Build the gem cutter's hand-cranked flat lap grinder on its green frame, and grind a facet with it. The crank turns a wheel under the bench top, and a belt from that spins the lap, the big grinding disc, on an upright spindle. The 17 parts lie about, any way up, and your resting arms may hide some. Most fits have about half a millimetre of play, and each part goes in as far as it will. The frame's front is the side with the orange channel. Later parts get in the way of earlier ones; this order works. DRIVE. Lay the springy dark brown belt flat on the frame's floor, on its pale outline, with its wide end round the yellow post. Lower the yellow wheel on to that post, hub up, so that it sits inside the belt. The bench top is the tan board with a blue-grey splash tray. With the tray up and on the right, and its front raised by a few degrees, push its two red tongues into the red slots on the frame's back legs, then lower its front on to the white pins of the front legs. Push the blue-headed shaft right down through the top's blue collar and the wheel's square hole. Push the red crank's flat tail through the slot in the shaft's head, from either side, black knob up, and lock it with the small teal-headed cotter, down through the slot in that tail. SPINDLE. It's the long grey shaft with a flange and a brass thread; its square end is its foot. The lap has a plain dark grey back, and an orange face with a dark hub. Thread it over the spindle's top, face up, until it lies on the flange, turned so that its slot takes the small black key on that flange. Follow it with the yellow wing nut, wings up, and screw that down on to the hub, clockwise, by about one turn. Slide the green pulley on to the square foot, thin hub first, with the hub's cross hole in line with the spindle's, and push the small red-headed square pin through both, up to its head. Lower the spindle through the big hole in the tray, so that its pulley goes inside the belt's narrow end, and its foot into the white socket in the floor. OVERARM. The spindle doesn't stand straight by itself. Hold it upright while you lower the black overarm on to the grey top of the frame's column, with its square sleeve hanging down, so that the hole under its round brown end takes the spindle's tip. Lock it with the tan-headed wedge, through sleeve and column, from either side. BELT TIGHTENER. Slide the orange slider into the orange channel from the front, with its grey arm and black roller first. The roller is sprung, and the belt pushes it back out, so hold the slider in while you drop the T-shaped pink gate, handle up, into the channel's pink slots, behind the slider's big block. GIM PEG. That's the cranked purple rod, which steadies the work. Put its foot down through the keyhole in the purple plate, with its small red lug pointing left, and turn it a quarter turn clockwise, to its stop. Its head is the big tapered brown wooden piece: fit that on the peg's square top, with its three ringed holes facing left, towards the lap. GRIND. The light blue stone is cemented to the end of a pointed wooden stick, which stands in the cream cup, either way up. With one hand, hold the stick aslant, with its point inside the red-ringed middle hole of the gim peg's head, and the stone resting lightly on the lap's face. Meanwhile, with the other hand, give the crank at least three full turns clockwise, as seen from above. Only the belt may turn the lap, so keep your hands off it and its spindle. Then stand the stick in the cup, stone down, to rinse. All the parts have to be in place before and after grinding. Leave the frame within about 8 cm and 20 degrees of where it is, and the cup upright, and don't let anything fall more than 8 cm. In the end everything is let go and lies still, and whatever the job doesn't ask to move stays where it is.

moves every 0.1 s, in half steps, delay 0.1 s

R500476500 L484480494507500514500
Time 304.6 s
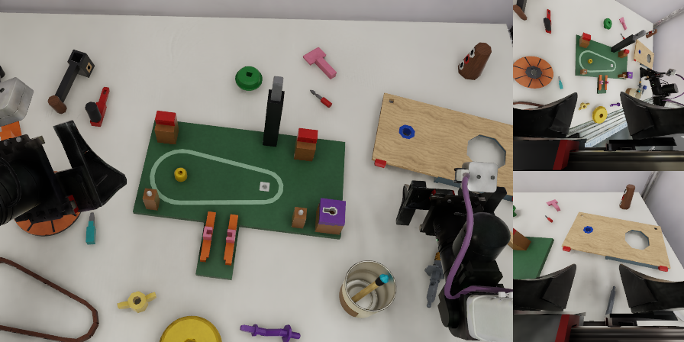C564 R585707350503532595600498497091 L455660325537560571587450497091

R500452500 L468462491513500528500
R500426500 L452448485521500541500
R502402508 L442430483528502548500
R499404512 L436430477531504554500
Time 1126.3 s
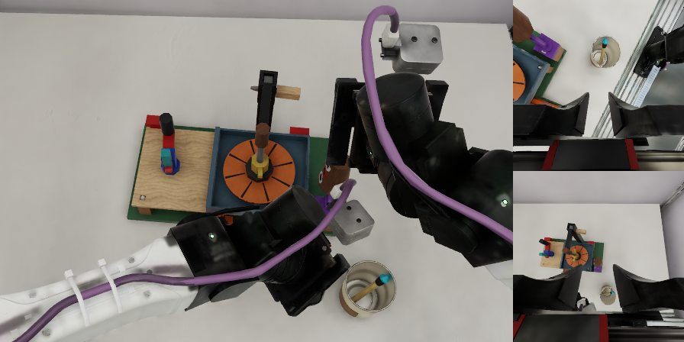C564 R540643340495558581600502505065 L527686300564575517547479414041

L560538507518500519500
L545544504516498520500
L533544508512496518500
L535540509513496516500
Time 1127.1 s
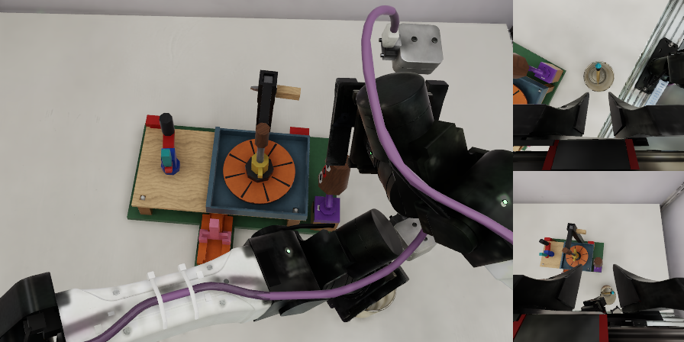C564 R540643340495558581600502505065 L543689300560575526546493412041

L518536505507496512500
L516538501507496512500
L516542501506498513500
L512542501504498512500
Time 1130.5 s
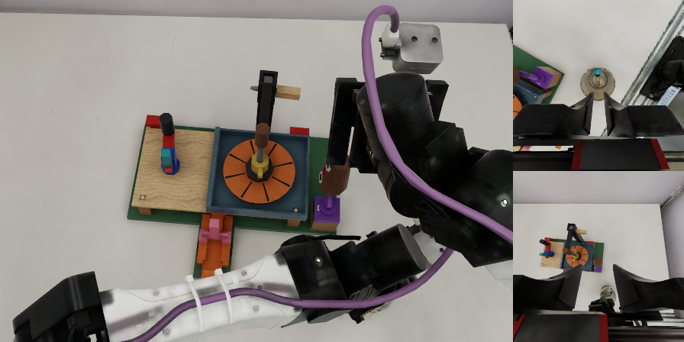C564 R540643341495558581600502505065 L547694300555578529548499412022

hold
L511514505500498500500
L519526511500496500500
L521528512
L524542514
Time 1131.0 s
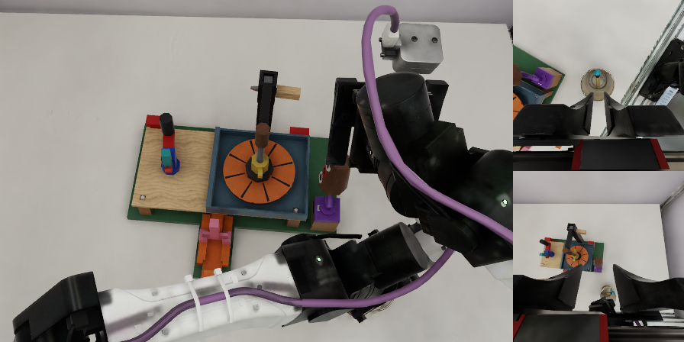C564 R540643341495558581600502505065 L548692301556577530548499412022

L523556516499496504500
L525560517
L523552516
L523544516
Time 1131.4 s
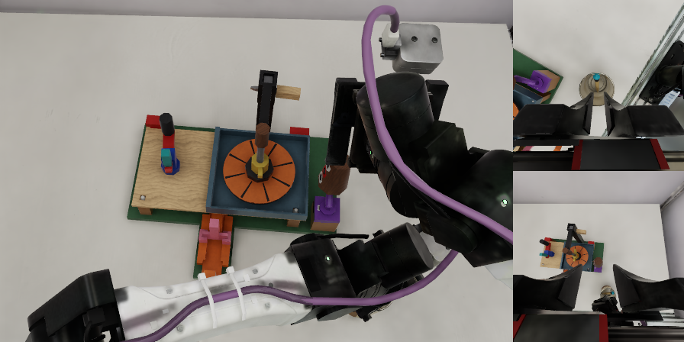C564 R540643341495558581600502505065 L550696301555578529549499413022

L523538516
L522538517
L522544517
L521546516
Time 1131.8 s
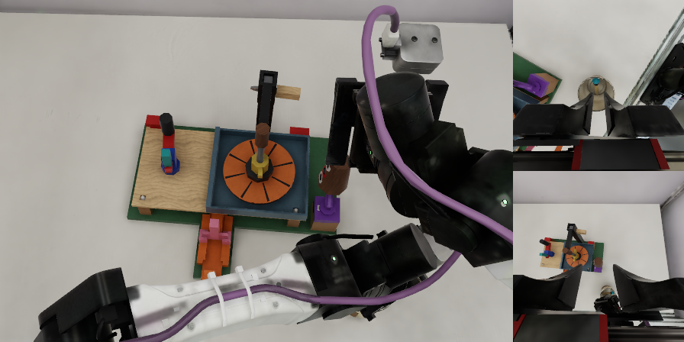C564 R540643341495558581600502505065 L552698302555578529549499413022

L516542516
L514536514
L510530514
L510530514
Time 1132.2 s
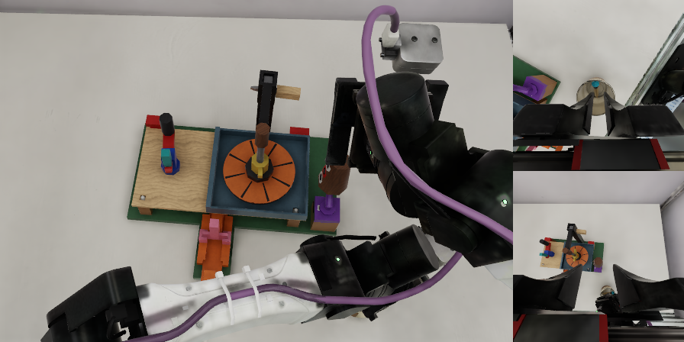C564 R540643341495558581600502505065 L553700302555578529549499413022

L508530513
L508530513
L507528512
L503520509
L501508506
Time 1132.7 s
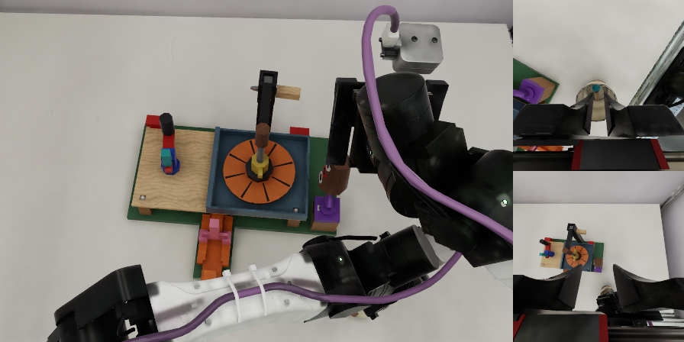C564 R540643341495558581600502505065 L554704304554579530549499413022

hold
L500496500
hold
hold
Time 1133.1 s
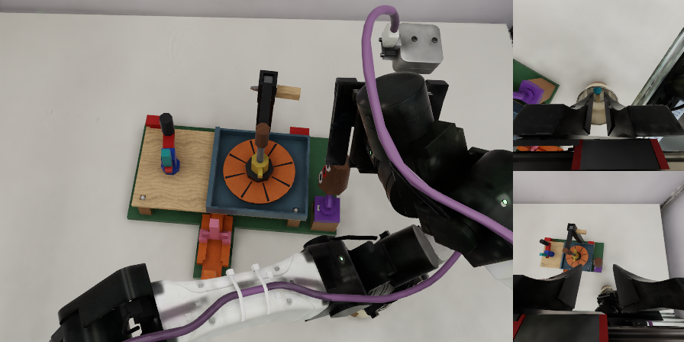C564 R540643341495558581600502505065 L554704304554578531550499413022

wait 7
L498498499500500500478
L498498499500500500478
L498498499500500500486
L498498499500500500490
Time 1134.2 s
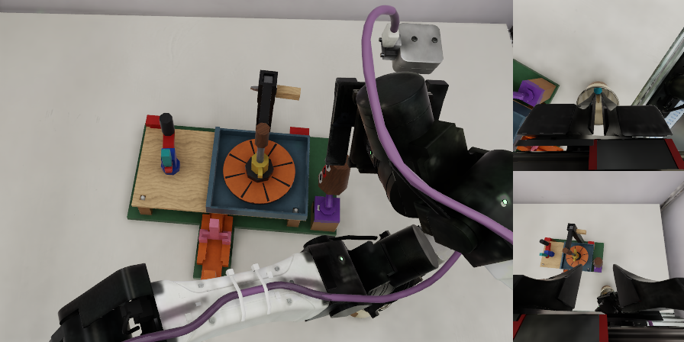C564 R540643341495558581600502505065 L554704304554578531550499413012

L498498499500500500490
L498498499500500500490
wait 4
R526462508501506498500 L497476498
R550426514501512498500 L497452498
R585398513502520497500 L497430498
R607390502502524497500 L498408499
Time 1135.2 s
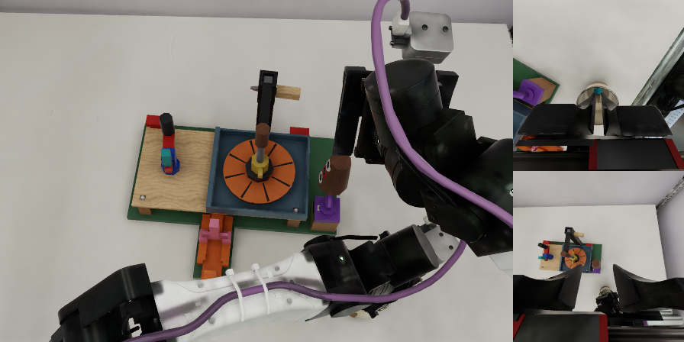C564 R543638343498557582600503500065 L554703304554579530550500413012

R621408473497522493500 L500394500
R625424453494520491500 L496394499
R614432430495512489500 L486398496499500502490
R600434411497506491500 L479402491497500508490
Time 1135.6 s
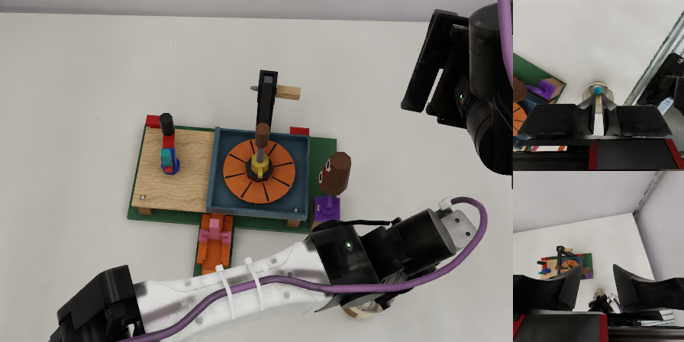C564 R561621343510553584599504485065 L555691305555578531550499413012

R563442398501490491500 L457440478494500520490
R537440387508480496500 L437482468489500531490
R516446390509472497500 L420534461486500543490
R490454407510466499470 L407558455484500549490
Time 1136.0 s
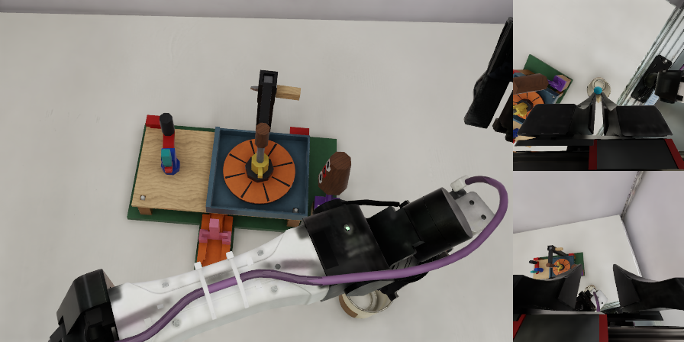C564 R572612333513550585599501484065 L552678304552580530550500413012

R464466428509460501470 L410556454483498547490
R452480446506460499476 L416554456486498543490
R441488458506458499500 L407558455483496544490
R438492463506460499500 L403554454483496544490
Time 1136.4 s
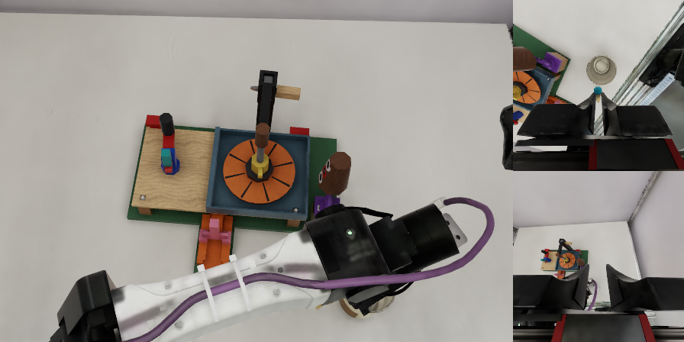C564 R568606323499545589600502500037 L541685299535590525550504413012

R436492467504458501500 L400548455484494542490
R430488472508460503500 L397534456483492539490
R426486477508460506500 L396526457486490536490
R419488477508460506500 L394522458484488535490
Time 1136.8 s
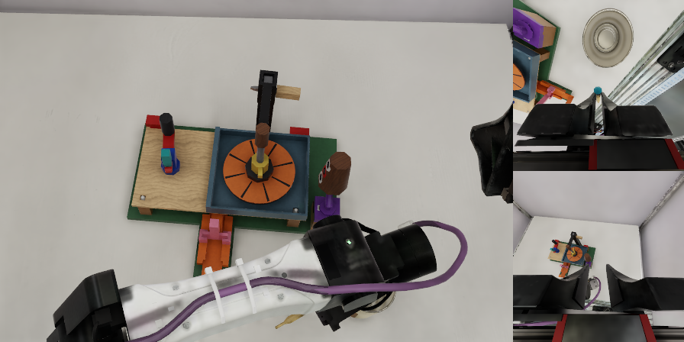C564 R559607319484544588598500518036 L528693294516597518550508414012

R439486483508468506500 L417514466487490527490
R435486483507468507500 L417514466487486527490
R430488479507466507500 L413514464485482526490
R414488474507460507500 L398520458483478529490
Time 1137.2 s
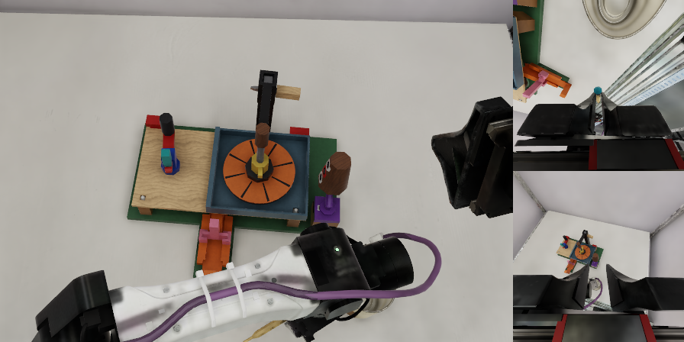C564 R548607318470543585594500533036 L517696289503599514553510416012

R429488477506468506500 L416512463484482523490
R425488479504468508500 L426506467483478518490
R417492481504468508500 L432504472481472514490
R398500480504462505500 L426506467479466513490
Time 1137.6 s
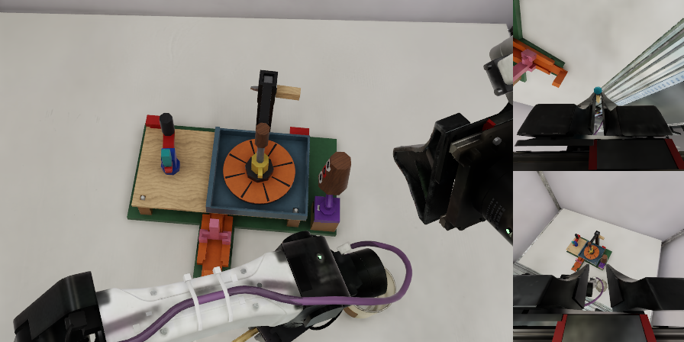C564 R539607315458541581589501545036 L506698286493599509559511420012

R415502484502468504500 L444502472482472509490
R443494488502478504500 L459498475483466501490
R471488490503486507500 L471494478481458492490
R483484489503490507500 L482490483481452485490
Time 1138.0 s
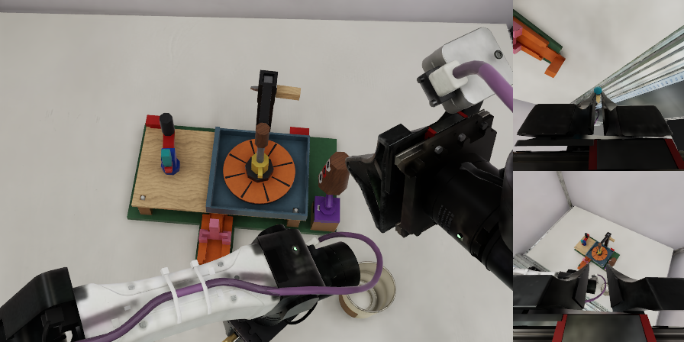C564 R530609314451541577585500553036 L499699284491600502569508428012

R486486488503490507500 L499484494482448476490
R487488487502490504500 L524474504485450468490
R491488489502492504500 L538472508487452465490
R496490492501494503500 L547464517488456461490
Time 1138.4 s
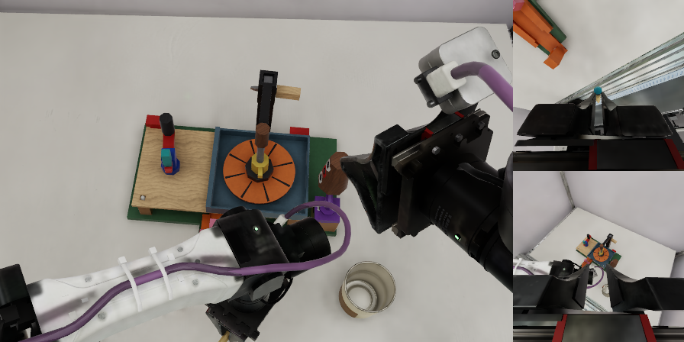C564 R528609314449540576583501555036 L500696285503600498583497444012

R501492496 L553460521489458459490
R504492498 L558450529489462455490
R504492501 L560442536491464453490
R506492502 L548456522492474466490
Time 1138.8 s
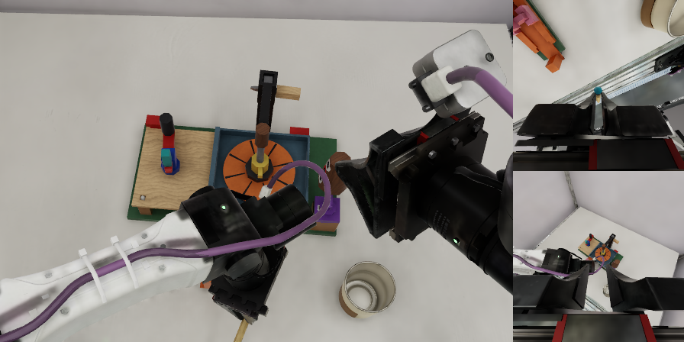C564 R527608313447540574582501558036 L507689291526597501590476463012

R506492502 L547448524493478464490
R504496501 L550438529494480462490
L546438528496482463490
L549422538498482460490
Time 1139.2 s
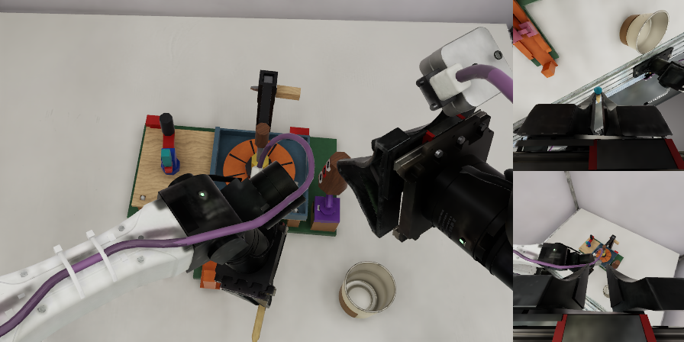C564 R527607313446539575582502558036 L511684296538592504589464473012

L551412539500482457490
L550412536502486458490
L548404539503486456490
L545398540504488455490
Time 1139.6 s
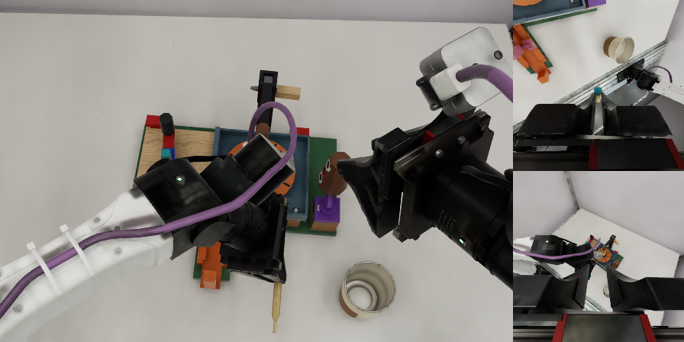C564 R527607313446539575582502558036 L516676301550586509586453479012

L544396542504488455490
L540390541507490454490
L537386539507492454490
L535380538508492452490
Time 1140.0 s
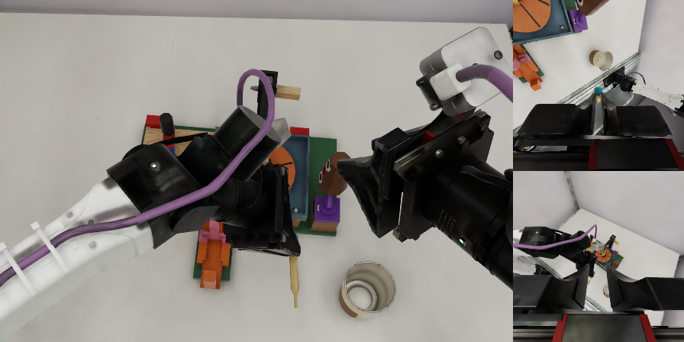C564 R527607313446539575582502558036 L519665307562577516578440484012

L532376536509494453490
L528374533509496453490
L525370531511498455490
L521394523508500462490
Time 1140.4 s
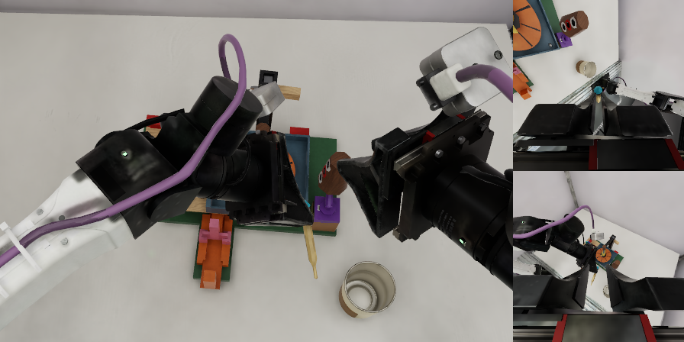C564 R527607313446539575582502558036 L522652313573564523568428485012

L516394520510500463490
L512390518513502463490
L509376518515502460490
L509388516514502464490
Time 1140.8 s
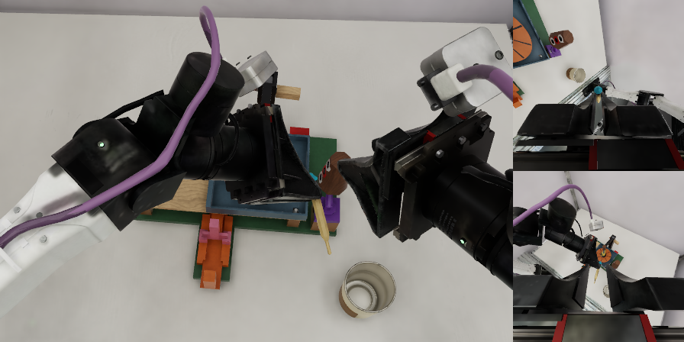C564 R527607313446539575582502558036 L523640317581552528557420483012

L505382511516504462490
L502380508517504463490
L499376509517504463490
L500388507518504466490
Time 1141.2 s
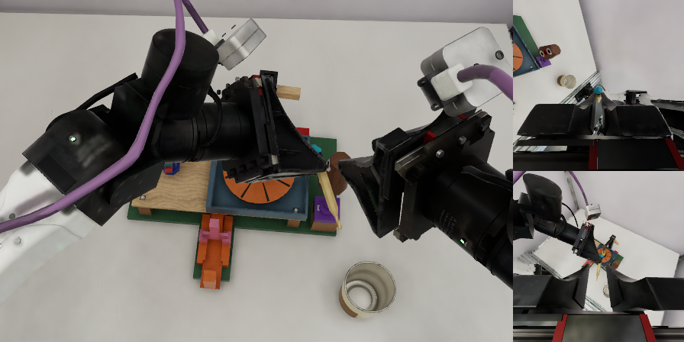C564 R527607313446539575582502558036 L522628320586539532547414479011

L499396502517506468490
L497408498516506472490
L497414498514506476490
L497418498514506478490
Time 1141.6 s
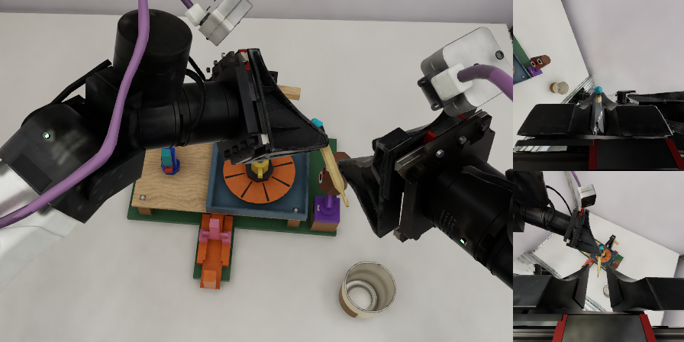C564 R527607313446539575582502558036 L521619321589529535539411475011

L498424496513506480490
L499434494512506482490
L499440494511506483490
L499442494511506483490
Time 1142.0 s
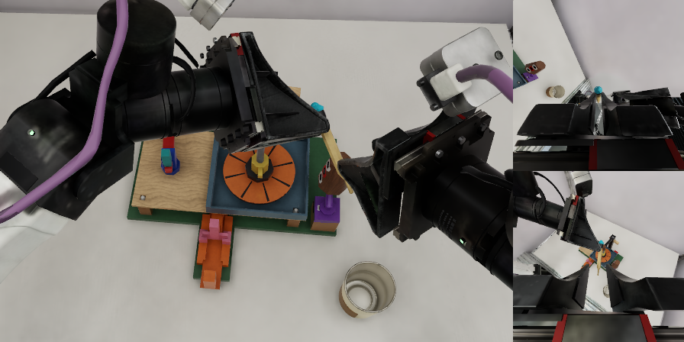C564 R527607313446539575582502558036 L520614321590524536535410472011

L496442495511506483490
L496440495511506483490
L497446493510506485490
L500452493509506487490
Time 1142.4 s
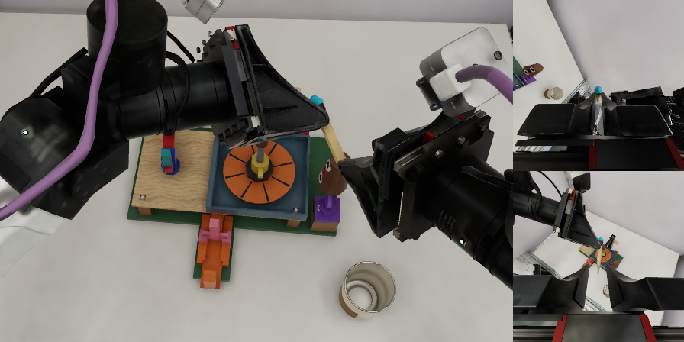C564 R527607313446539575582502558036 L520611322591521536532410471011

L500458493508506488490
L500462493508506488490
L500462493509506489490
L502464494508506491490
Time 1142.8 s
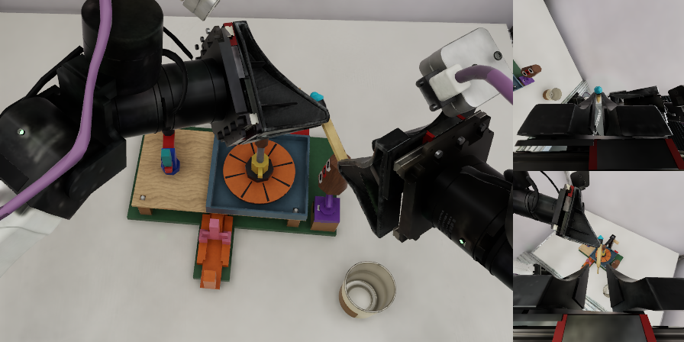C564 R527607313446539575582502558036 L520610322591520536531410471011

L502468494507506493490
L501476496504504493490
L503494499
L502508504
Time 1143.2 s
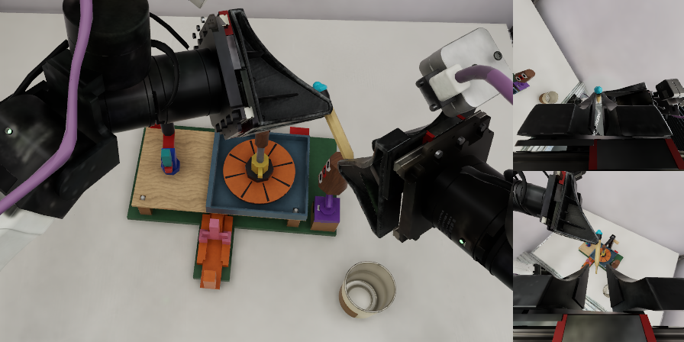C564 R527607313446539575582502558036 L520604320593514534526410466011

L502514504
L502514504
L502514504
L502514504
L502514504
L502514504
L502514504
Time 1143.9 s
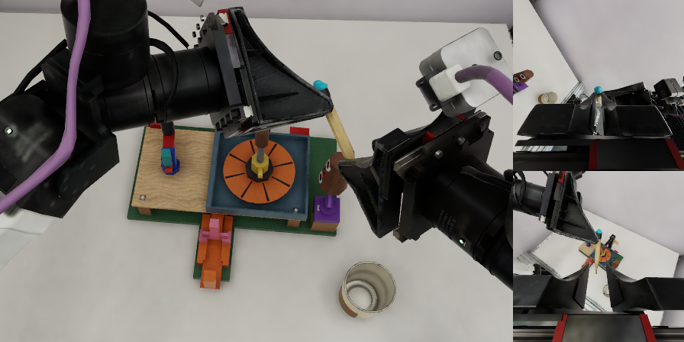C564 R527607313446539575582502558036 L520604320593513534525409466011

L502510504
L501506503
hold
hold
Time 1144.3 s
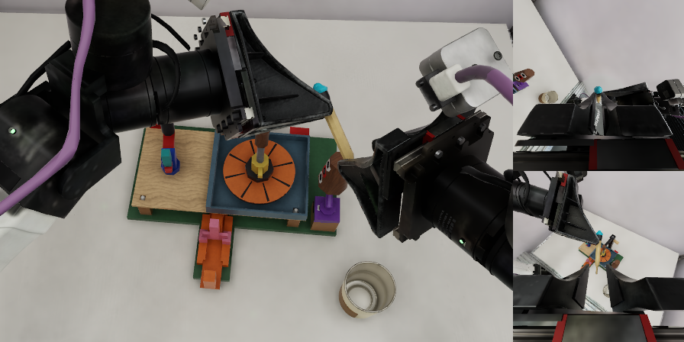C564 R527607313446539575582502558036 L520605320593514534526409467011

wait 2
R493504514501506503485
R486510524502510504485
R482512534501512506489
R479502534503512509500
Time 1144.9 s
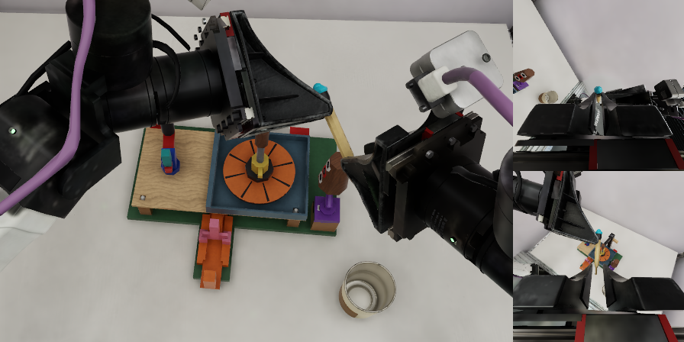C564 R527611314449542575583500556023 L520605320593514534526409467011

R481490533506510513500
R477490530504506512500
R477494528503504509500
R477494528503502509500
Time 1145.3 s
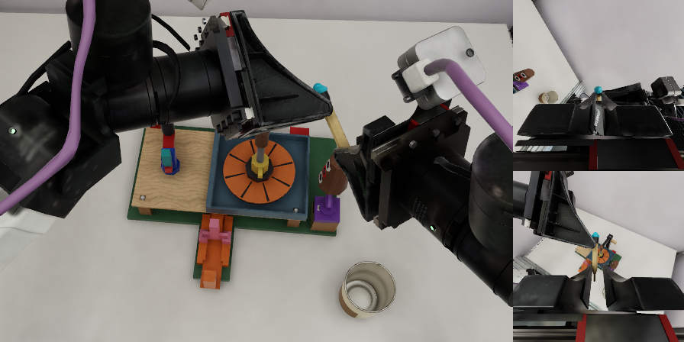C564 R526611317451540578585501553023 L520605321593514534526409467011

R473496525503500507500
R473496525503500507500
R475494519503498507500
R478494514501498506500 L502500497
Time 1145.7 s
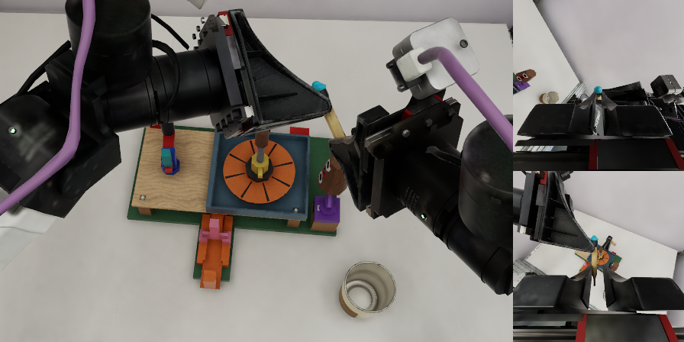C564 R525612320452539578586502552023 L520605321593514535526409467011

R481494511501498506500 L502500497
R482494509 L502500497
R483494508 L502500497
R483492508502498504500
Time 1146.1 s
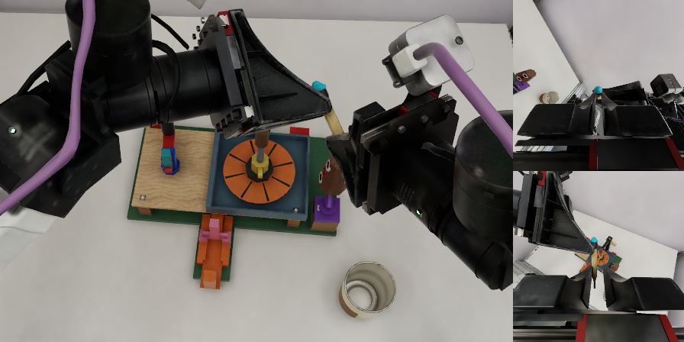C564 R525612320452539579586502551023 L520605321593514535526409467011

R484492506
R488494504
R494492501
R499490497
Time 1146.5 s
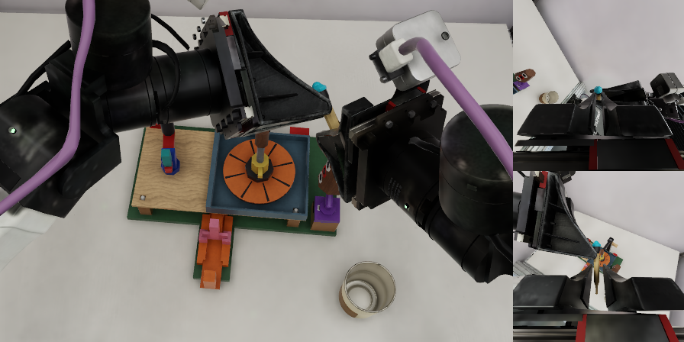C564 R522612322452539578586502552023 L520605321593514535526409467011

R502490497
R504492498
R504494498
R504494498
R504494498
R504494498
R504494498
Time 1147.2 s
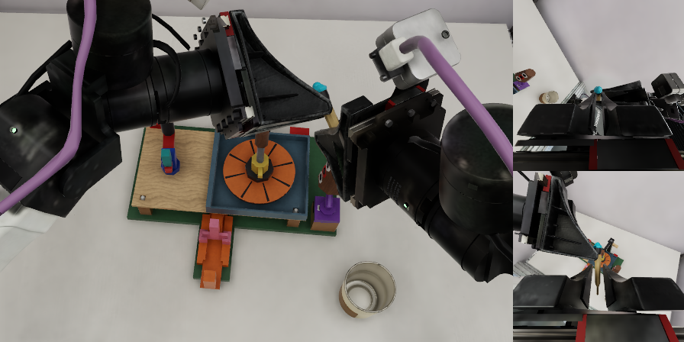C564 R522612322451538578585503552023 L520606321593514534526409467011

R504496498
hold
hold
hold
R501502498500500500477
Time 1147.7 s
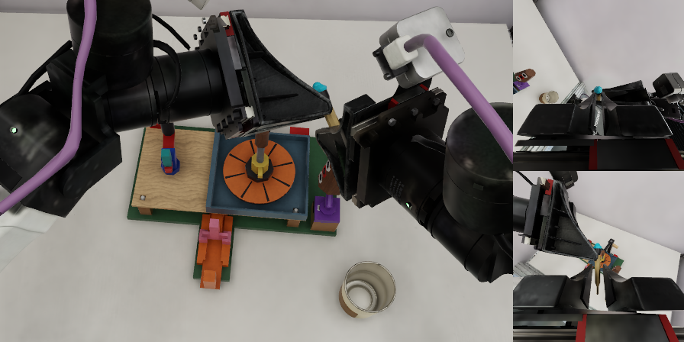C564 R522611322451538579585503552023 L520606321593514534526409467011

R501502498500500500477
R501502498500500500486
R501502498500500500492
R501502498500500500492
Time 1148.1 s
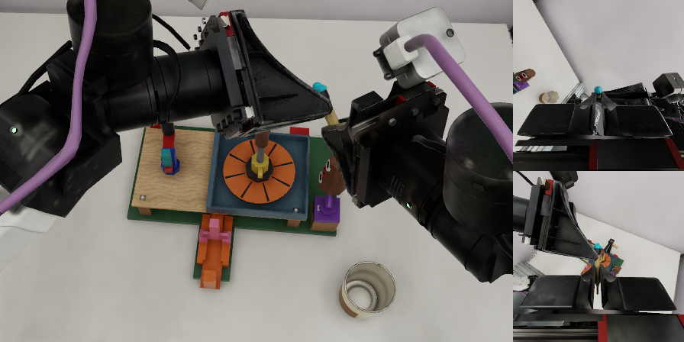C564 R522611321451537578585503552009 L520606321593514534526409467011

R501502498500500500492
hold
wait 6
L499498502502500501524
L499498502500500500524
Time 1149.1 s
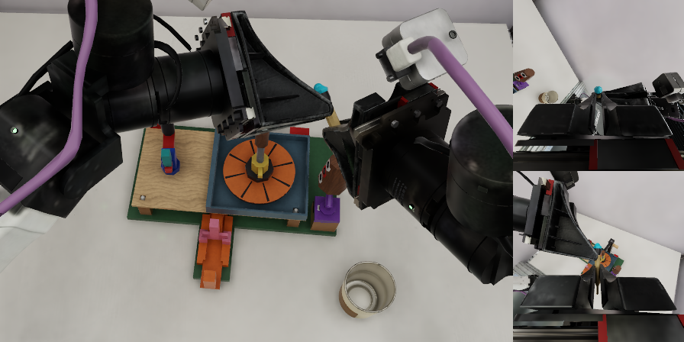C564 R523611321450537578585503552009 L520606321593514534526409467012

L499498502502500501522
R498504503
R495506504
R495506504
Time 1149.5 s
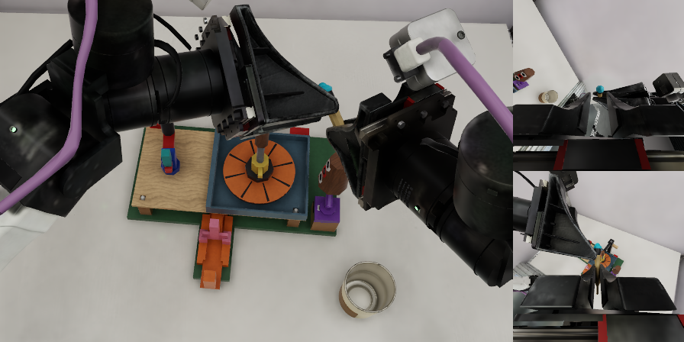C564 R523610321450536579585504552009 L520605321593515534526409467034

R495508504
R495506504 L497500501
R495506504 L493500500
R495506504 L494500498
R496506502 L495500497
L496500495
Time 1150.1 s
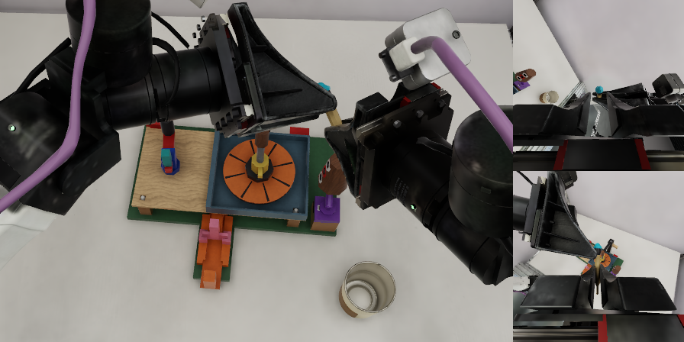C564 R523611321451537579585503552009 L519605321593515535527409467034

L497500493
L497500493
L497500493
L497500493
L499500494
L499500494
L498500496
L498500496
L498500496
hold
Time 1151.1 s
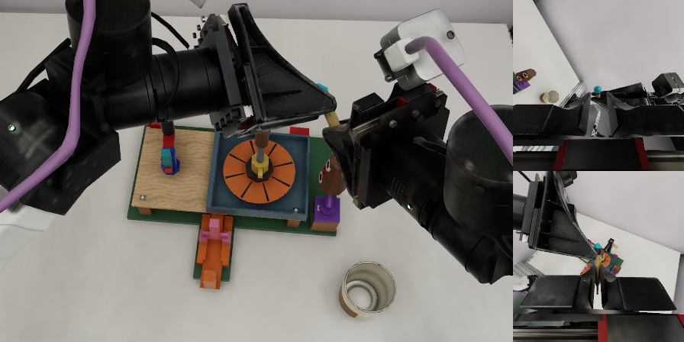C564 R523611321451538579585503552009 L519606321593515534527410467034

hold
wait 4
R525514509496504495492 L488498497
R547532519492510490492 L474498492
R569548527488516485492 L461496486
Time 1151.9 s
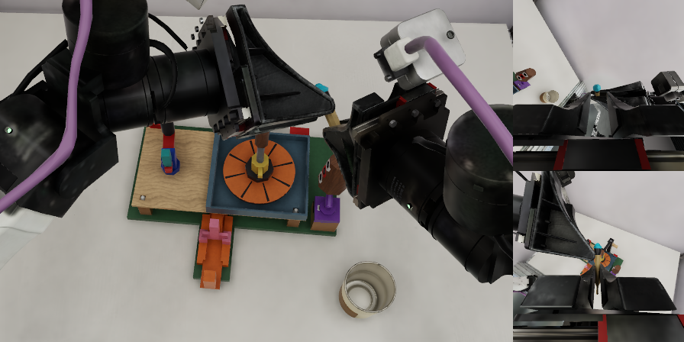C564 R524613323453539580587503550009 L518606320593515534527409467034

R558540517490512486492 L466492487
R557544512488508485492 L467492485500500500500
R557550512484508484492 L466496489
R570564518481512482492 L463506494495498504500
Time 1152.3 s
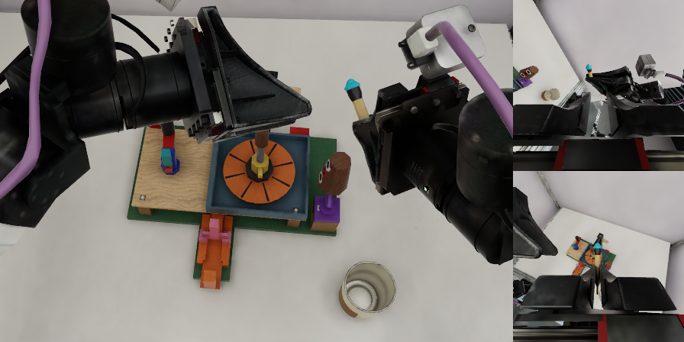C564 R534618328463544582591500541009 L512603318593513535526410466034

R555554511484508484492 L471508497495498504500
R554556505483506486492 L472516510492494512500
R557556502483506486492 L472528524491490518500
R572560504480510487492 L466538540488486526500
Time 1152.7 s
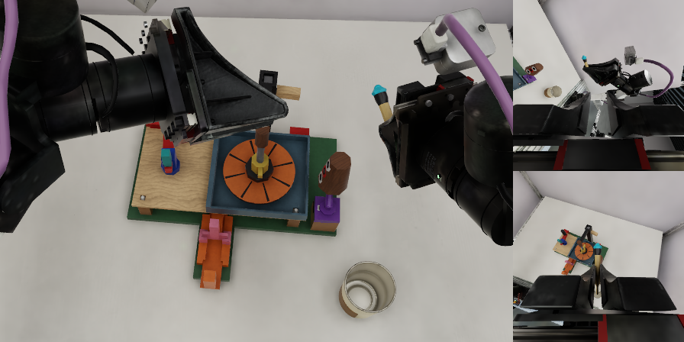C564 R542626331471552581594498535009 L508604318592516537529410468034

R558550500482508488492 L473528537491488521500
R554550495481506489492 L471538543492486523500
R556554492479506491492 L464550546491482528500
R569566491475510491492 L456554552492478531500
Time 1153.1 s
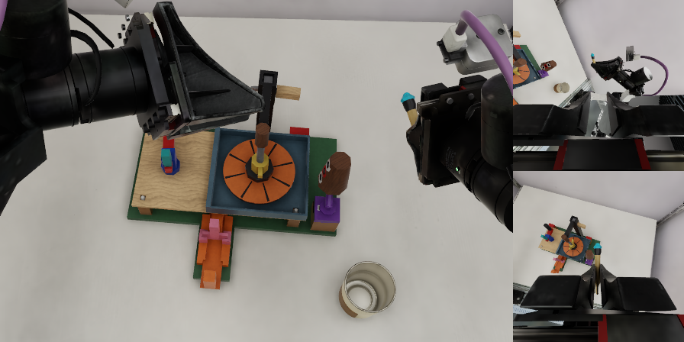C564 R553633333481559578596496527009 L502608322587527541540412474034

R560554489479508491492 L463542545495480526500
R554552483478508493492 L458548542495480526500
R555554479477508494492 L452550540497480527500
R566562477473512497492 L441554545497478529500
